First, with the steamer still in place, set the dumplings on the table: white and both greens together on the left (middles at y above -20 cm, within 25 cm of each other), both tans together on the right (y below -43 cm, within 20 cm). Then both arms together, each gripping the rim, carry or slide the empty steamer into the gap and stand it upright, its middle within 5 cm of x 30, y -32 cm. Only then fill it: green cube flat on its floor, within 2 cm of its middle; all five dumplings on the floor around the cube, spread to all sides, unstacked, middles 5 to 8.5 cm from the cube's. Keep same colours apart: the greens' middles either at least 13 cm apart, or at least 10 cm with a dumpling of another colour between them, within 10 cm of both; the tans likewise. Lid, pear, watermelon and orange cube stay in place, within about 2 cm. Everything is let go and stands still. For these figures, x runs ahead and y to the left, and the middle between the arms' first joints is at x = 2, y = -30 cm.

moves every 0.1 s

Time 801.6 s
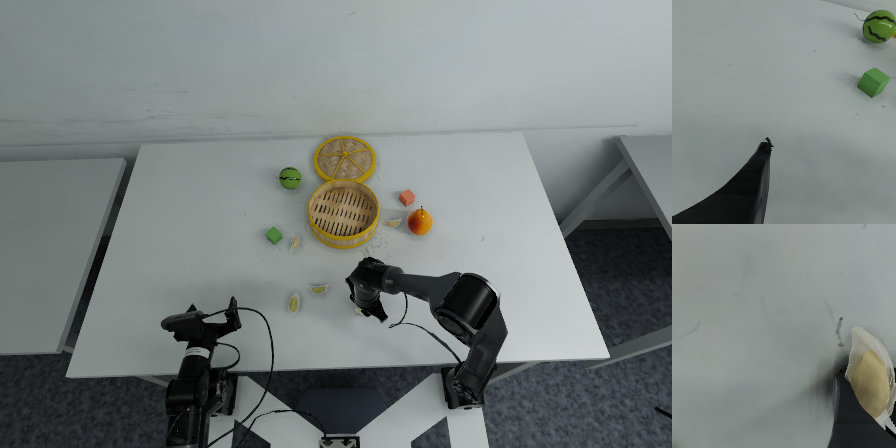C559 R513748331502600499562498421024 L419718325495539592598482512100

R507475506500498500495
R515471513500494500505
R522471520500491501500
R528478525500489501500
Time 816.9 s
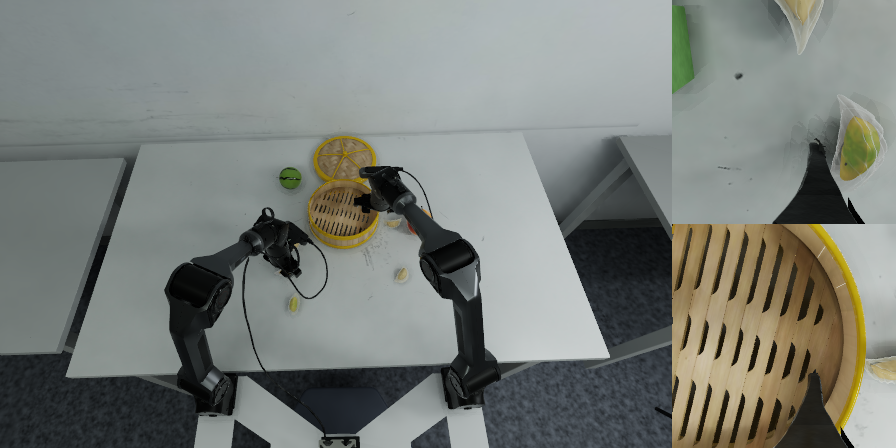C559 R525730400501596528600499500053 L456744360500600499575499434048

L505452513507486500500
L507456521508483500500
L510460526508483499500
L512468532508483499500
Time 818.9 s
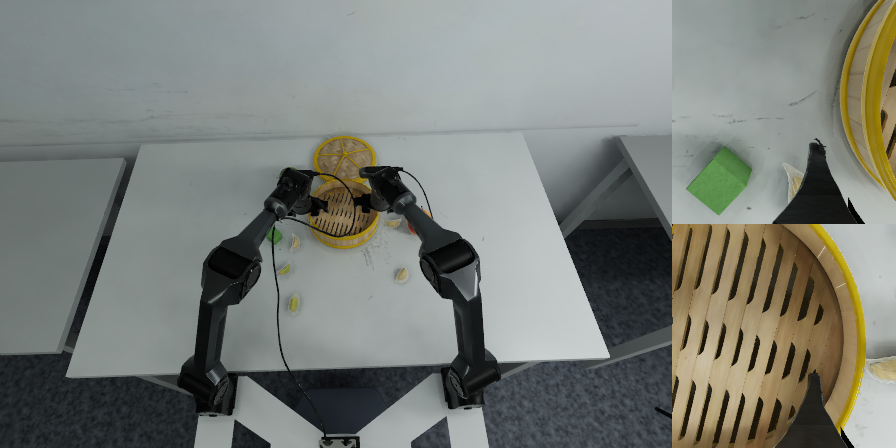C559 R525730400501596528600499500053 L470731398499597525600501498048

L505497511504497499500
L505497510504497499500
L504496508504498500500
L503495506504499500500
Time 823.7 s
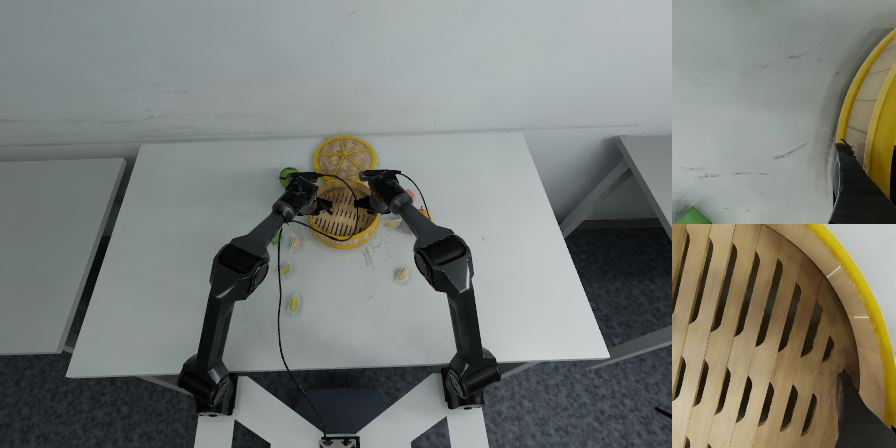C559 R525740406501596528600499501018 L472740406499594534600500501018

R500500499500501500489 L500500500500500500489
R500500499500500500491 L500500500500500500491
R500500499500500500493 L500500500500500500493
R500500500500500500495 L500500500500501501494
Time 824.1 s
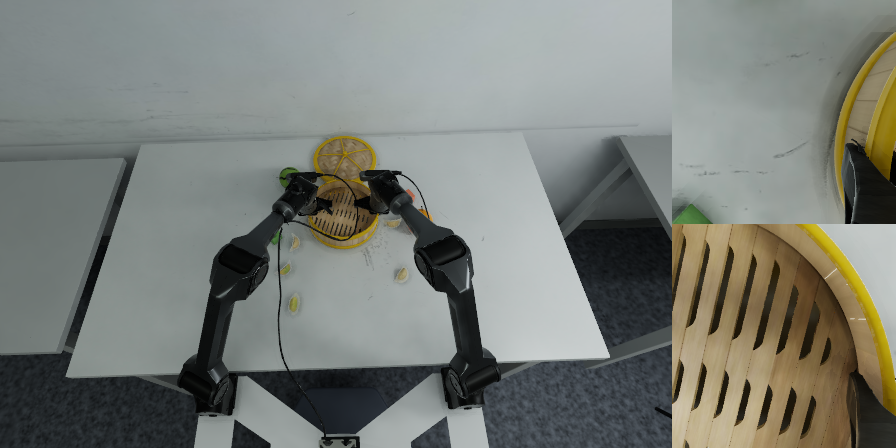C559 R525740406501596528600499499008 L472740406499594534600500503009

R500499500500499499495 L500500500500502501495
R500500500500498499495 L500500500500502501495
R500500500500498499504 L500500500500502501504
R500489493 L500489493
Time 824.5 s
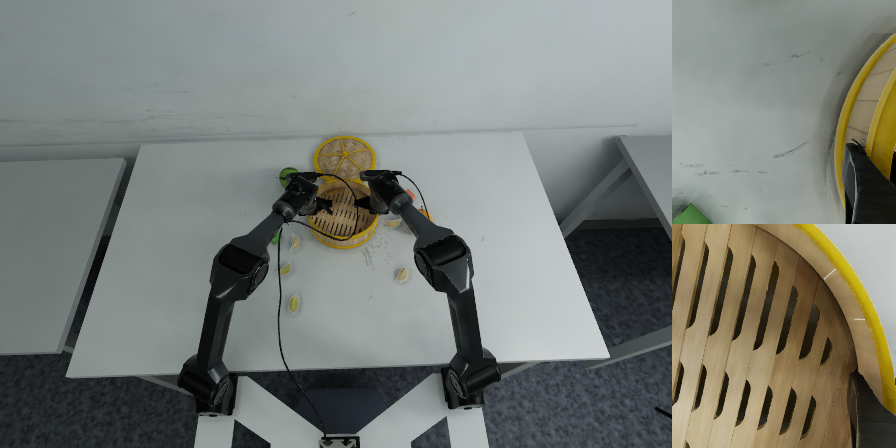C559 R525740405501596528600500498008 L472740406499594534600500504008

R500479486 L499479486
R500479473 L499479473
R500483465 L498483464
R499490461 L499491459
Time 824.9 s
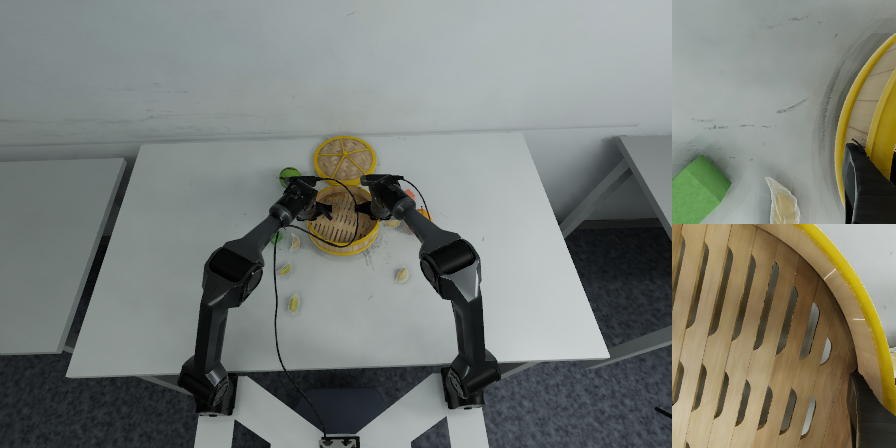C559 R525736396501597526600500498008 L472735396499595532600500503008

R499494462502498499500 L499495460
R500495462503498499500 L499496461503502500500
R500495462503498499500 L499496461503502500500
R500495463503498499500 L499496461503501500500
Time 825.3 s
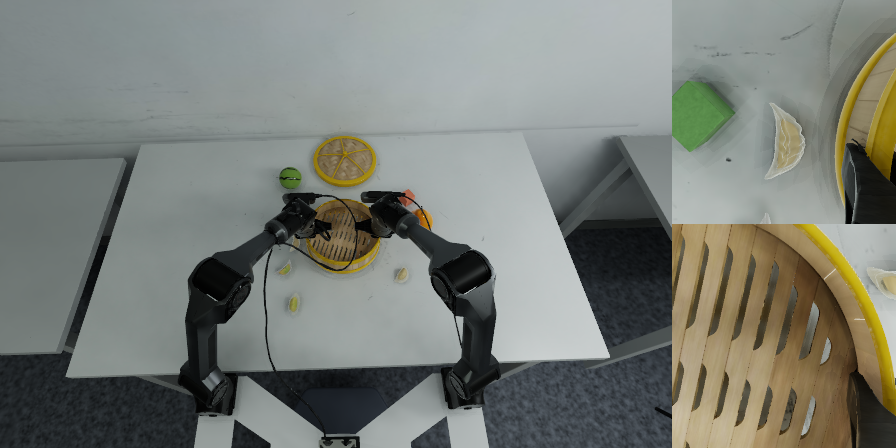C559 R525736381501597526600500497008 L472735382499595531600500503008

R499495463502497499500 L499496461503501500500
R499496463502497499500 L499497461
R500496463502498499500 L499498460
R501496476502498499500 L499498474502502500500
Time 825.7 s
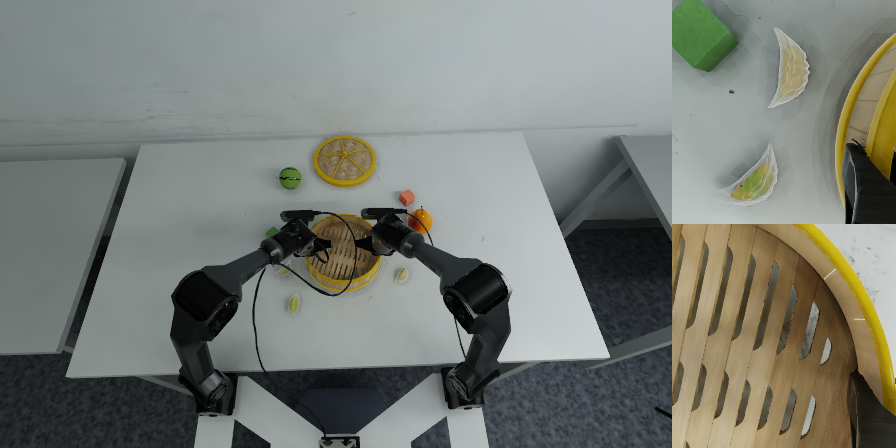C559 R525735368501596526600499498008 L472734369499595532600500504008

R501498479 L499499477502502500500
R500499480502498499500 L499500479502502500500
R500499479502498499500 L499501477
R500498486502498499500 L499500484
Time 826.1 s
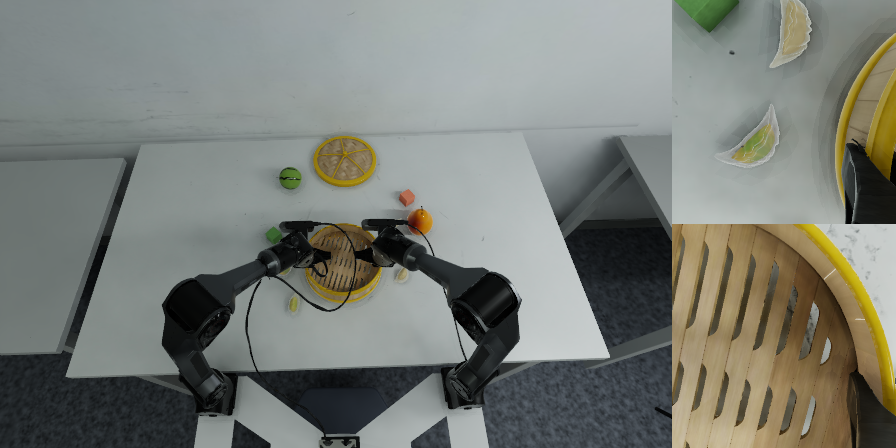C559 R525735361501596527600499498008 L472735361499595532600500503008

R501502491502498499500 L499504489
R501505495502498499500 L499507492
R501507496502498499500 L499508493
R501506497502498499500 L499507494
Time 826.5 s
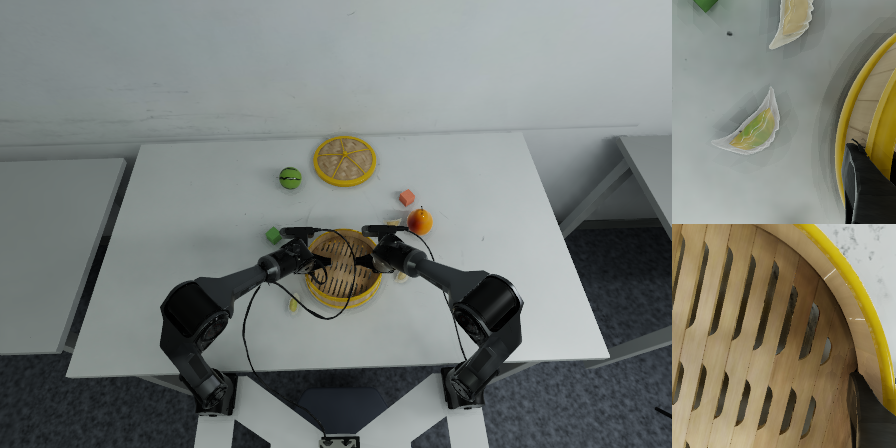C559 R525738358501596527600500497008 L472737359499595533600500503008

R501505497502498499500 L499507495
R501505498502497499500 L499507495
R501505498501497499500 L499507495
R501503499501497499500 L499506496
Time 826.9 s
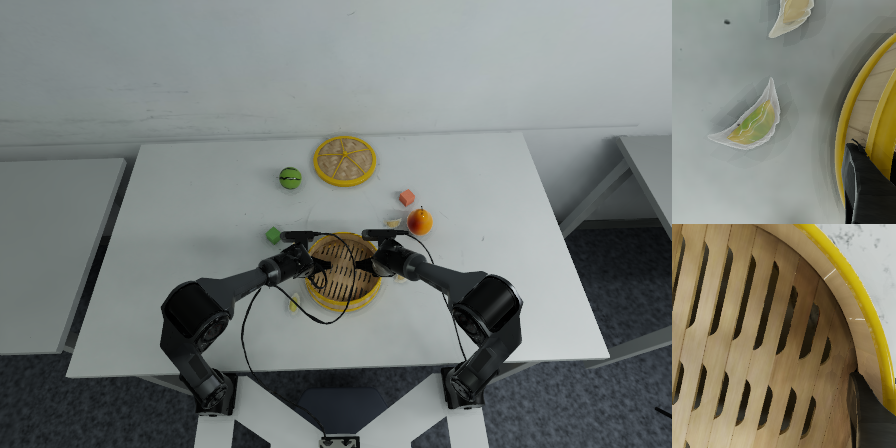C559 R525740356501596527600500497008 L472739357499594533600500503008

R501501500501497498500 L499504497
R500500501501498498500 L499502498
L498502499
L498502499
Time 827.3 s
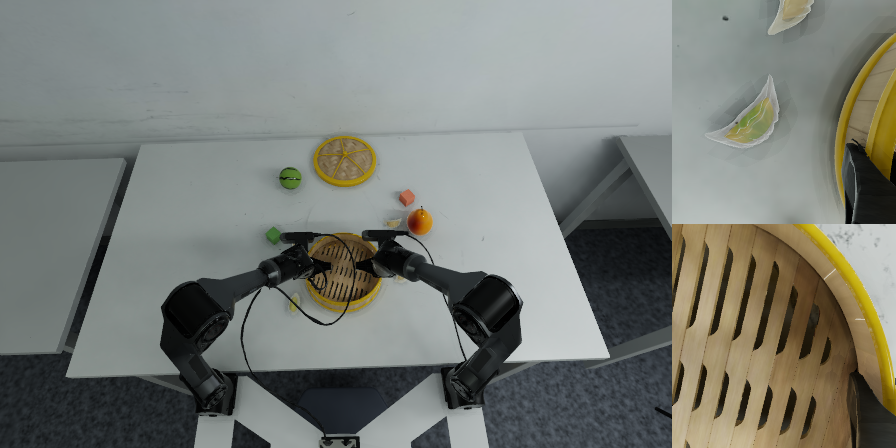C559 R525740356501596528600500498008 L472739357499594533600500503008

L498501499
L498501498
L498501498
L498501499
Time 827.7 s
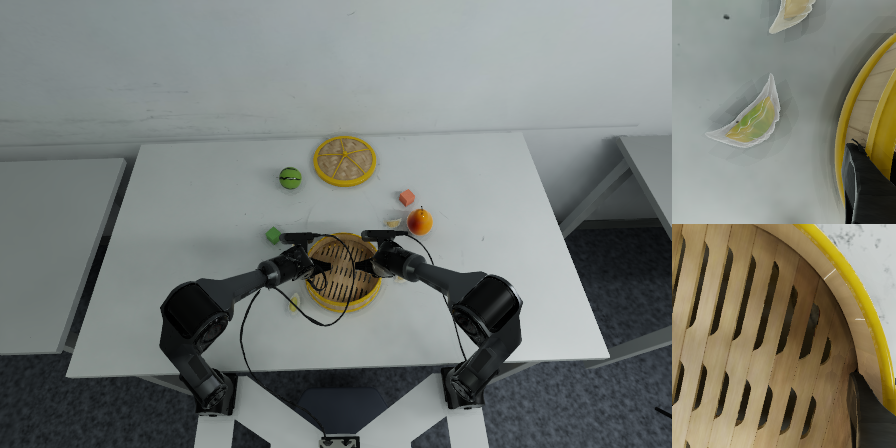C559 R525740357501596528600499498008 L472740357499594534600499504008

hold
hold
R501500500500499500540 L499500499501502501540
R501500500500499500540 L499500499500502501540
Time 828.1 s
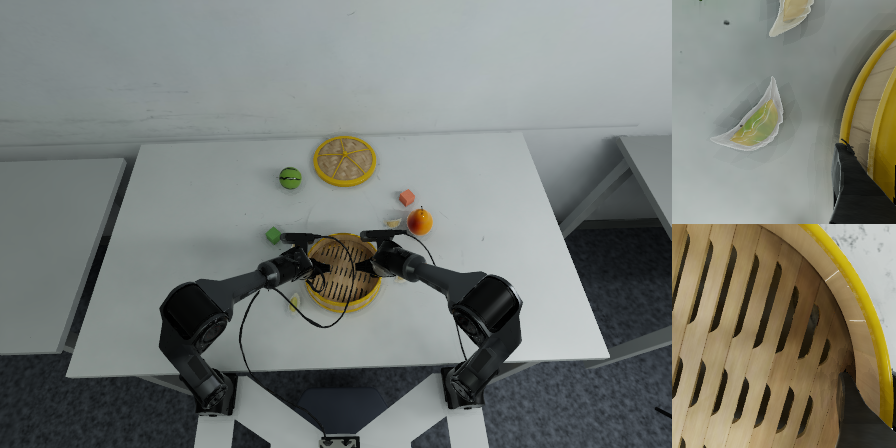C559 R525740357502596529600497504030 L471740357499594535600503497030

R500500499500502501534 L501500500500497499539
R499500498500505502514 L503499500500494497519
R500487498499506503500 L501486502499495497507
R502474499499506503500 L499472505498499498500
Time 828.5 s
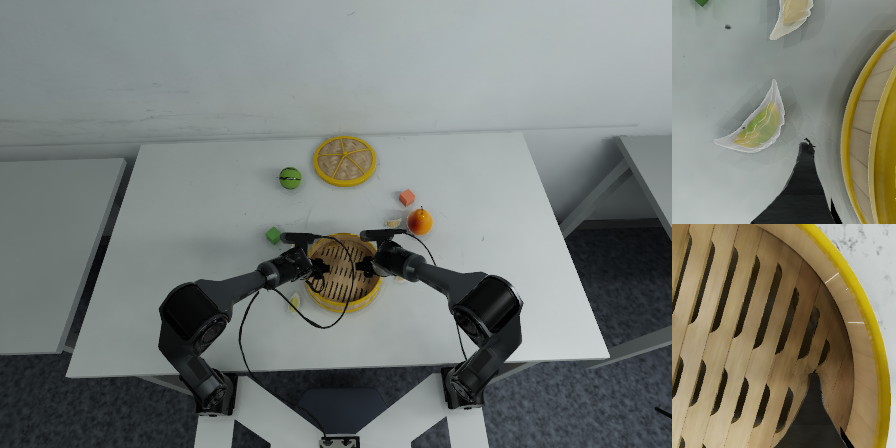C559 R525738357502596529600498502053 L471738357499594535600502497058

R509466499499508503500 L493466512496506500500
R517465499498511504500 L485467517494511503500
R527474498497513505500 L479476523493515504500
R533482497497513505500 L476482526492516503500
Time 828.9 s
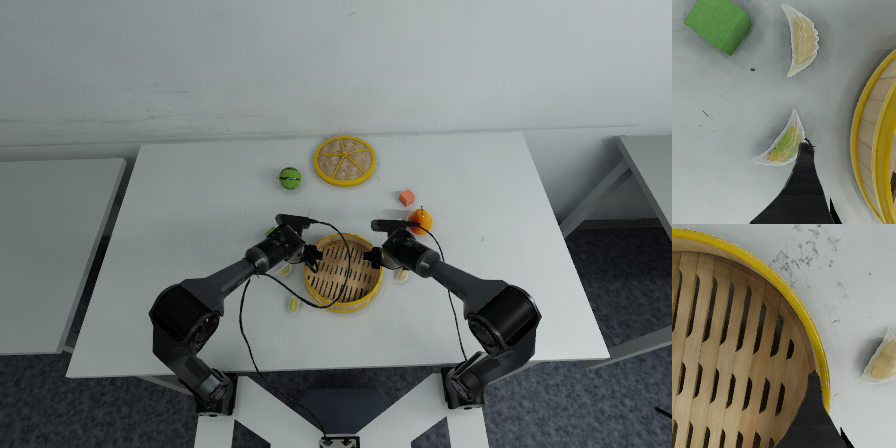C559 R531728357502596528600500492053 L466728363500595530599505485059

R536489497497513505500 L476489528492517502500
R538495496496513504500 L475496529492518502500
R539499495496512504500 L475501529491518502500
R539500494496512504500 L475502529492518502500
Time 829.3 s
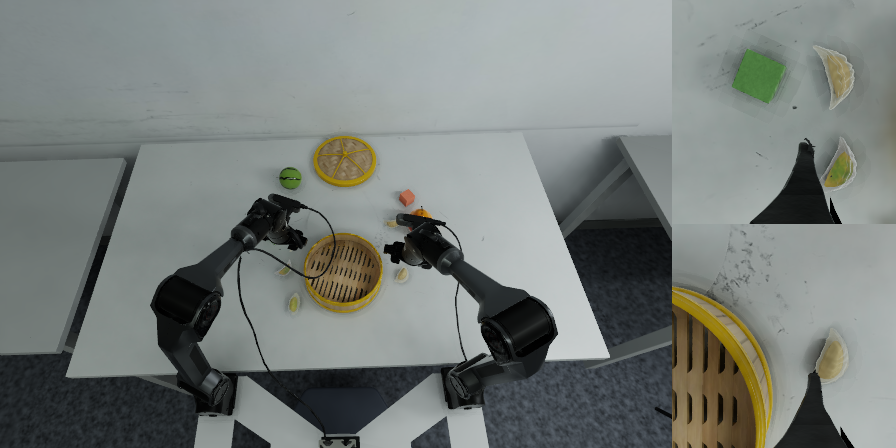C559 R544726357502597525597504478053 L457726373502597522593506464059

R538500494497512505500 L476504529492518502500
R537501495497512505500 L476506529492518501500
R524500496498509504500 L484505519494512500500
R521500496498508503500 L487508516494511499500
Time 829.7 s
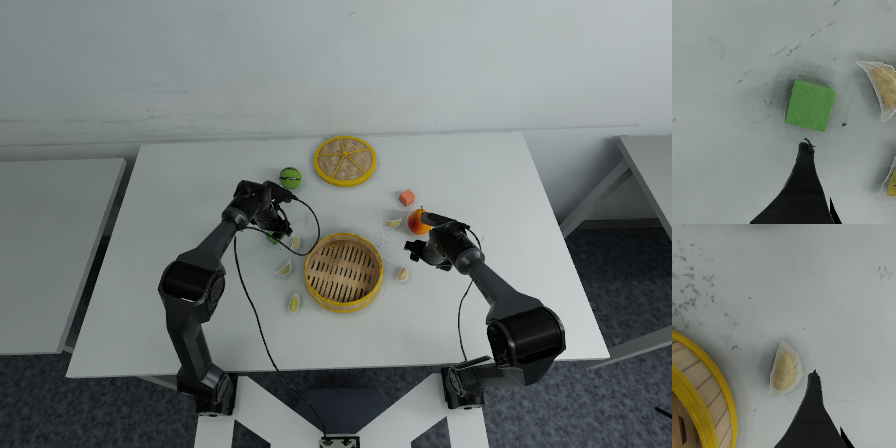C559 R555726357502598522594506467053 L449727382503599515585506448059

R521500496498508503500 L488510515495510499500
R522500496498508503500 L489511516495511499500
R515501496498506503500 L491509511496507499500
R512500497498505503500 L495510507496505498500
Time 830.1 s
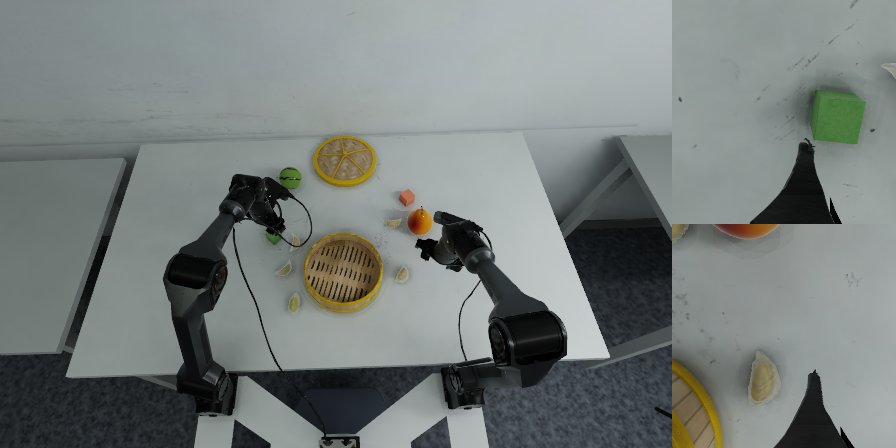C559 R562726357501598520592507460053 L445730386504599511578504438059

R510500497498505503500 L498511505497504498500
R510500497499505502500 L499512504497504498500
R509500498499504502500 L499511503497504498500
R508500498499504502500 L499510504497504498500
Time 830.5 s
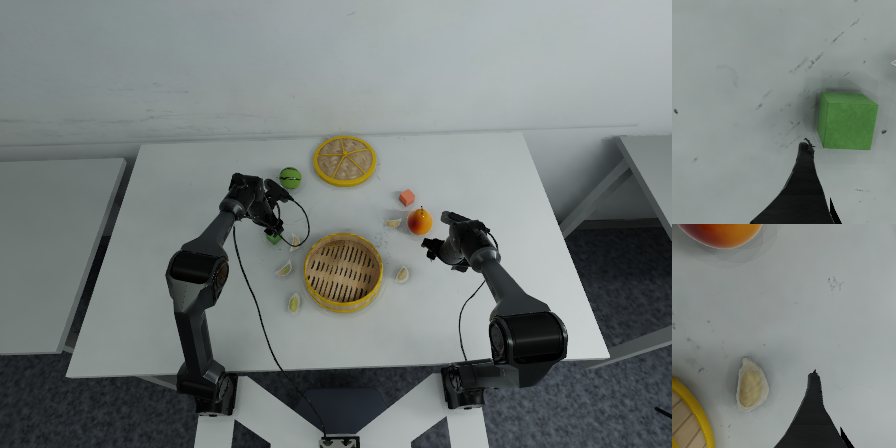C559 R565726356502598519590507457053 L444733387505600509574502433059

R508499498499504502500 L499509504498503498500
R507499498499504503500 L499509504498503498500
R506499498500503502500 L500508503498502498500
R502499499500502502500 L501506502
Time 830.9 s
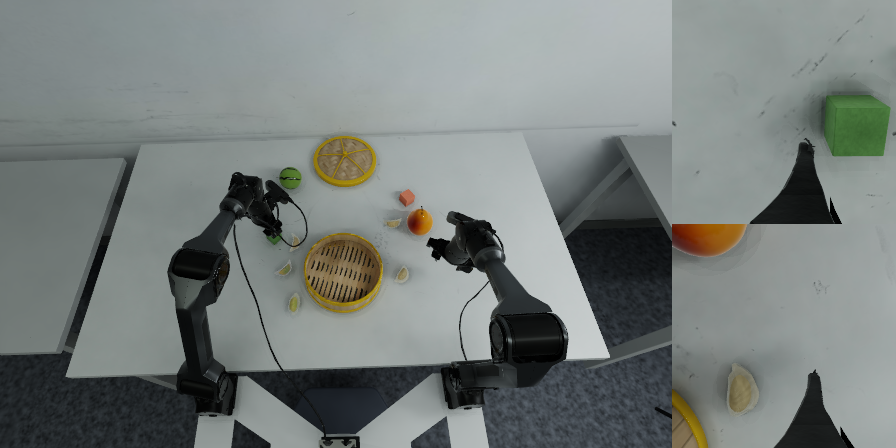C559 R568727356501598518589507454053 L444736388505600507571501430059

L501503502
L501502502
L501501501
L501501501
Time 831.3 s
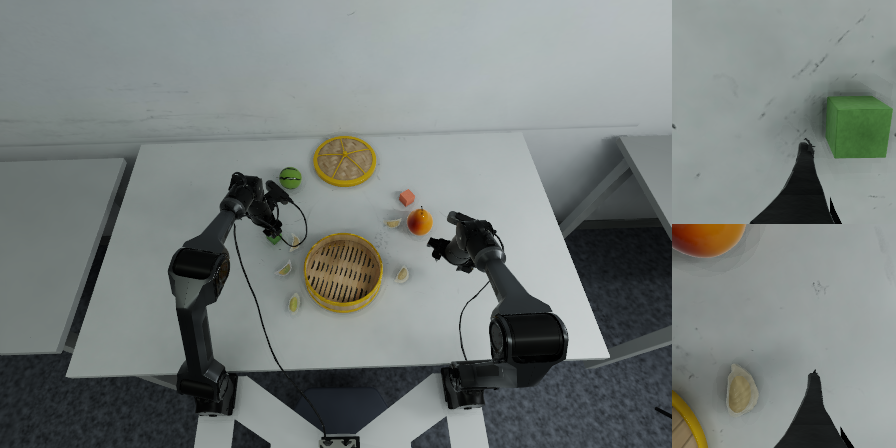C559 R568727356501598518589508454053 L444736388505600507571501429059

L501501501
hold
hold
hold
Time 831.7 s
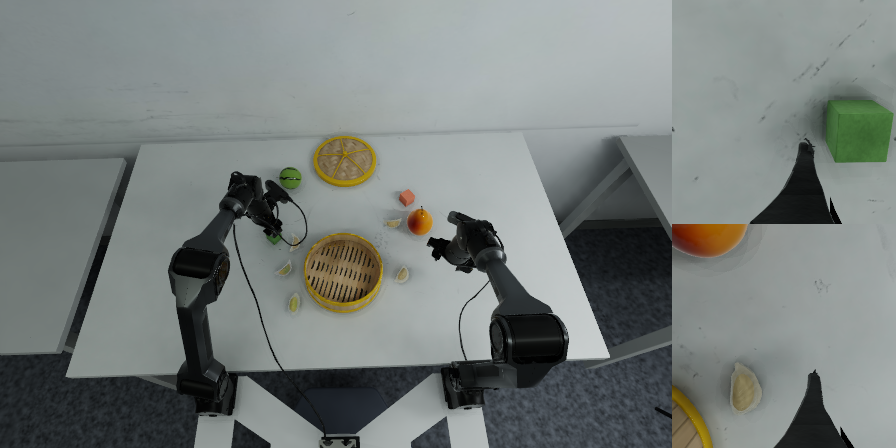C559 R568726356500598518588509453053 L444736388507600506572500430059

hold
L501509497
L502516495
L502521492500499501500
L502516495
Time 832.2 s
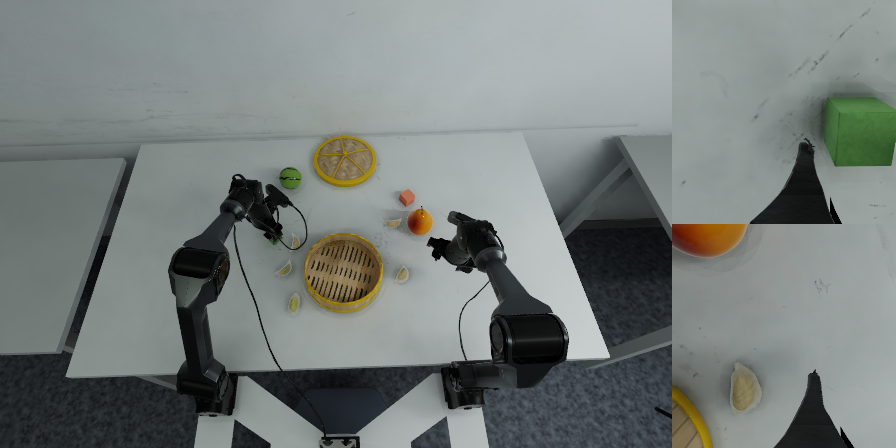C559 R568726356500598518588509453053 L444740387507600505572499431059

L502513498
L502512500
L502513500
L502514499
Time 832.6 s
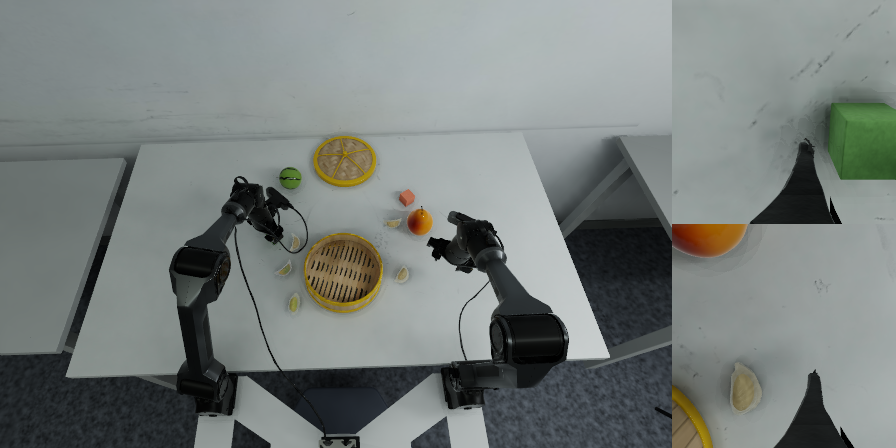C559 R568726356500598518588509453053 L444743387507600506573499431059

L502513499
L503513499
L503513499
L503510498
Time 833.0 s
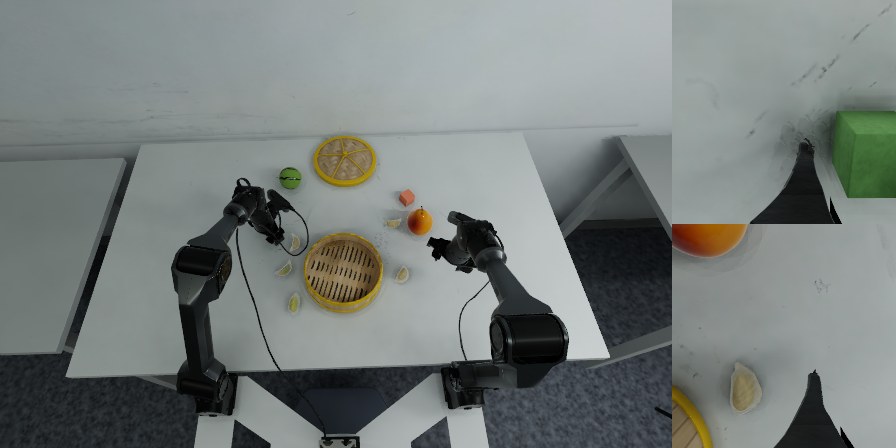C559 R568726356500598518588509453053 L444746387506600506573499431059

L502506498
L502504498
L502503498
L502503498
L502503498
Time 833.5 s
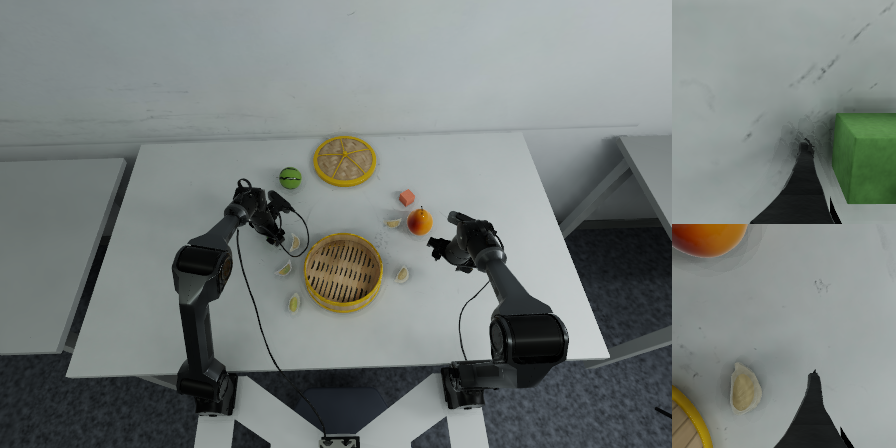C559 R568726356500598518588509453053 L444747387506600506573499431059

L501503499
hold
hold
hold
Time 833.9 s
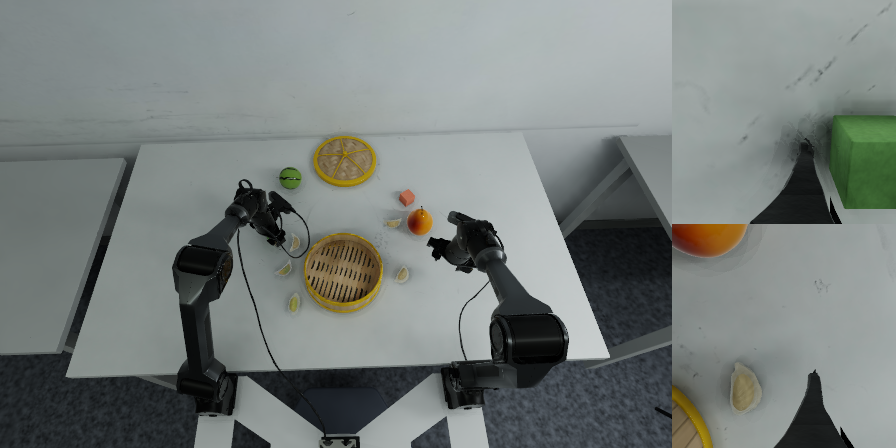C559 R568726356500598518588509453053 L444748387506600506573500431059

L500500500500499500495
L500500500500499500495
L499500500500500500490
L499500500500500500490
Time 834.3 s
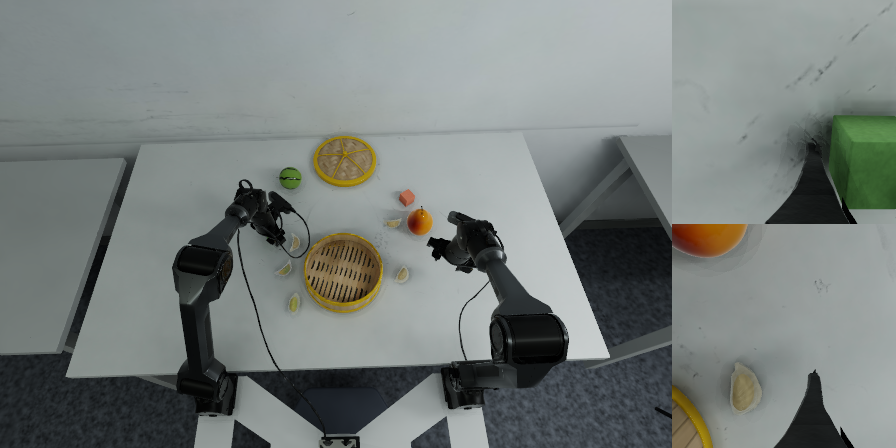C559 R568726356500598518588509453053 L444748387506600506573500432049

L500499500500500500490
L500499500500500500490
L500500500500500500490
L500500500500500500490
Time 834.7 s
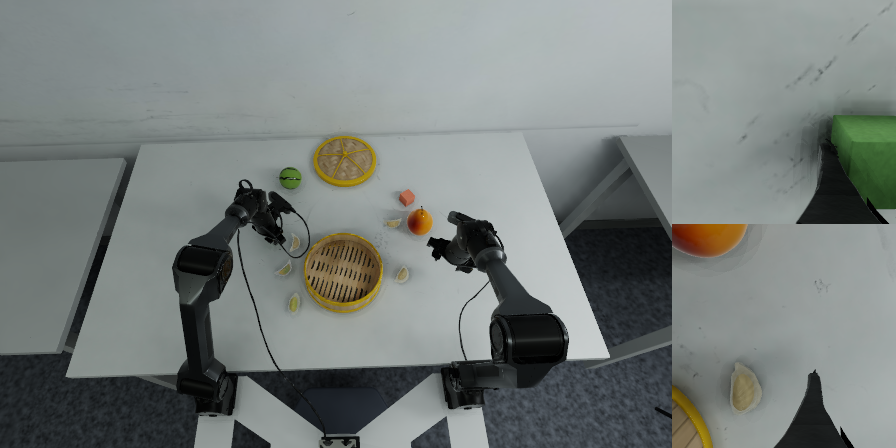C559 R568726356500598518588509453053 L444748387506600506573499432034

L500499500500500500490
L500499500500500500490
L500500500500500500490
L500500500500500500490
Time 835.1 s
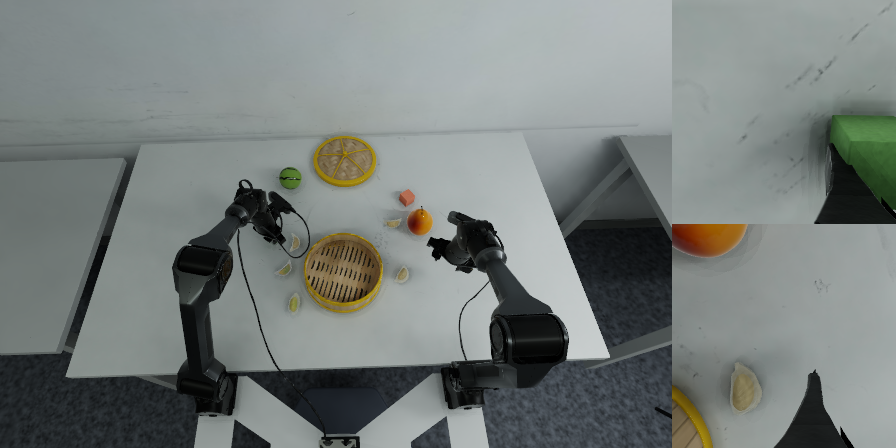C559 R568726356500598518588509453053 L444748387506600506573499432027

L500499500500500500495
L501486499500500500495
L502472499500500500495
L507461496500501500505
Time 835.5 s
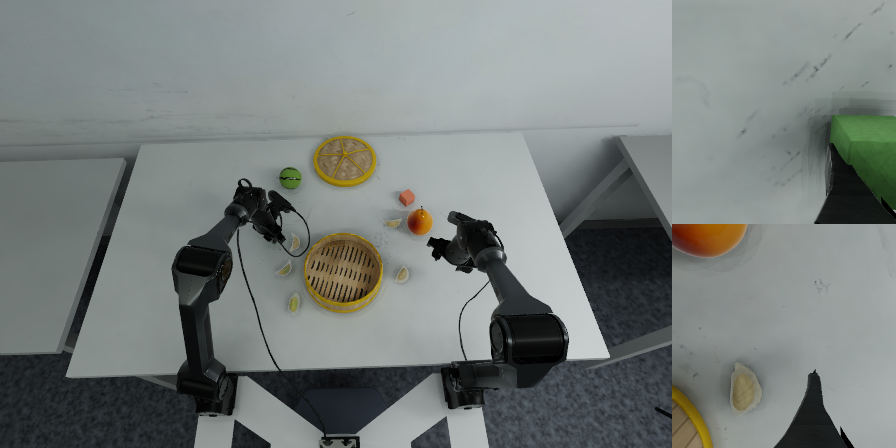C559 R568726356500598518588509453053 L445745386506600505573499432027

L512455494
L519459490
L524465487
L529472484
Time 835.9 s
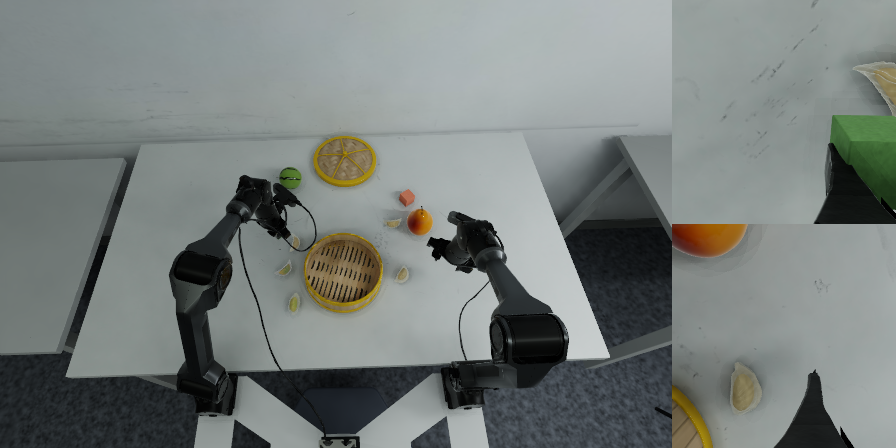C559 R568726356500598518588509453053 L451733383507600505572499431027

L531476482
L533480481501500500500
L533484480
L534488479
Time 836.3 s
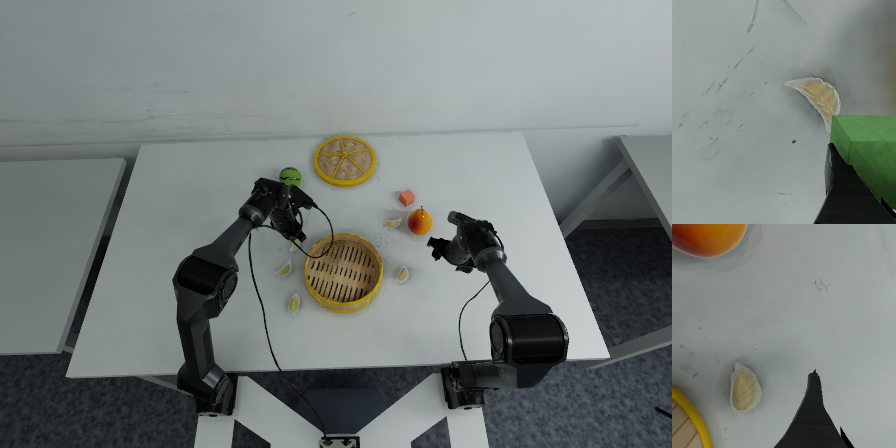C559 R568726356500598518588509453053 L463728377507600506572500430027

L533492478500500500500
L533494477
L533496476
L533498476500500500500
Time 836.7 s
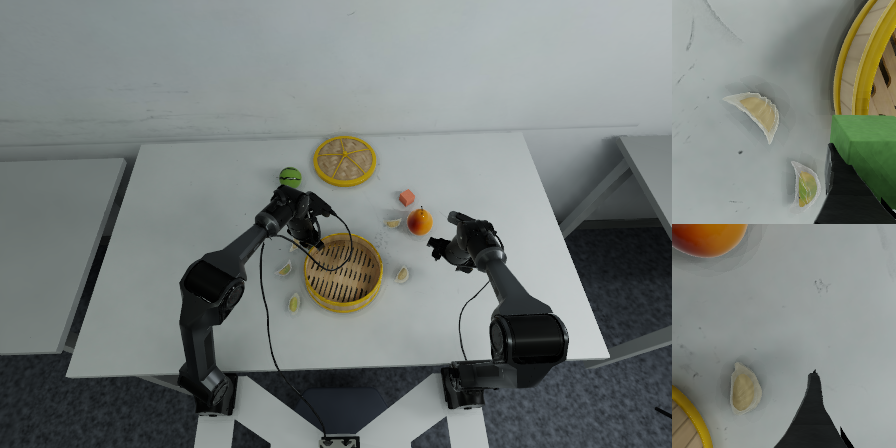C559 R568726356500598518588509453053 L475727370507600506571499430027

L533499477
L533501478
L533502479500500500500
L533506480
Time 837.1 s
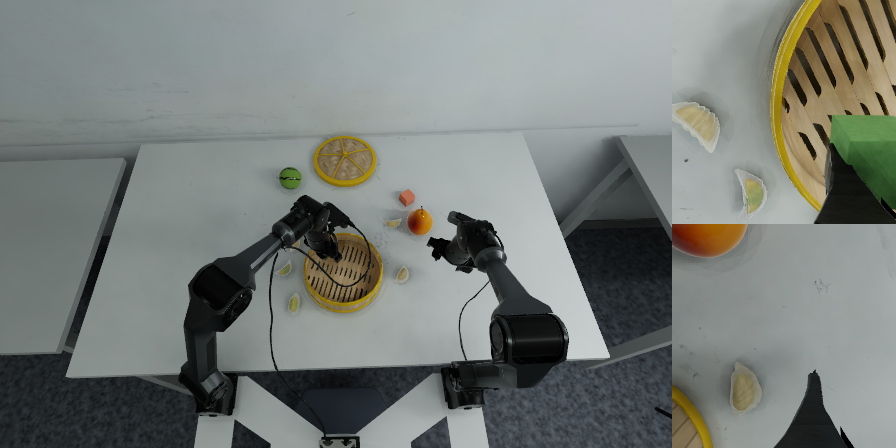C559 R568726356500598518588509453053 L486728362506600505570499429027

L533510481
L523507489
L520510492
L518512494
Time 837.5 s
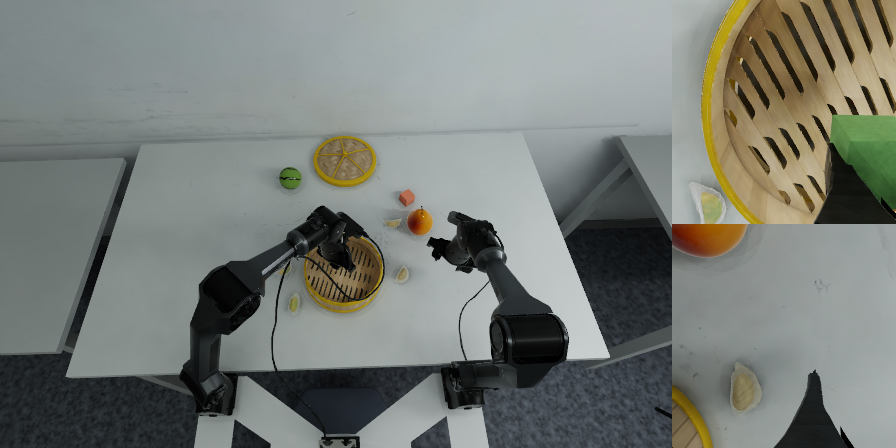C559 R568726356500598518588509453053 L493731357506600505570499429027

L517515495501500500500
L512511496
L507511498
L504511500
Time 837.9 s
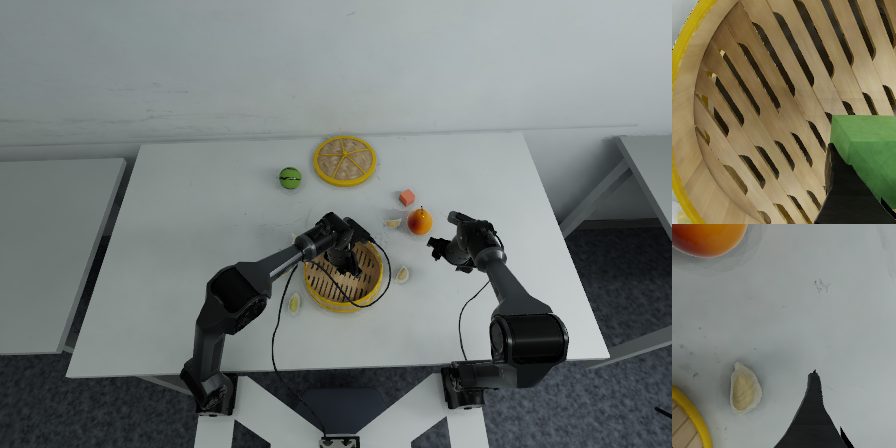C559 R568726356500598518588509453053 L497735356506600505570499429027

L504513500
L503513499
L503512499
L502511499
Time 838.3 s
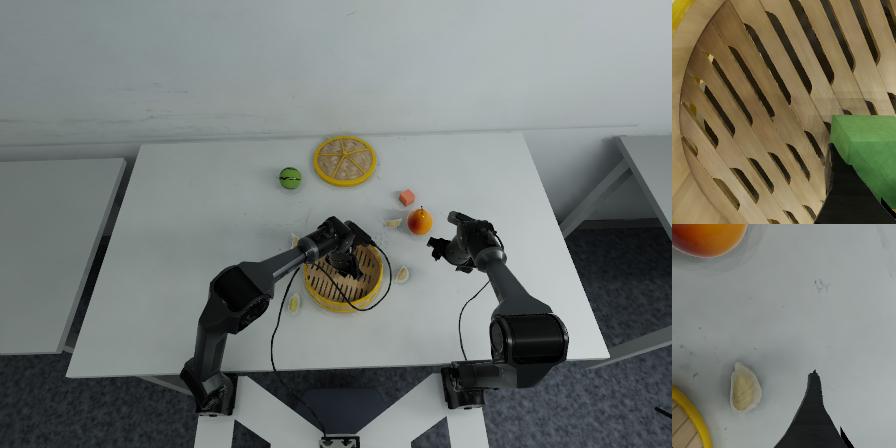C559 R568726356500598518588509453053 L498738355506600505570499429027

L502510500
L502509500
L502506500
L501504500
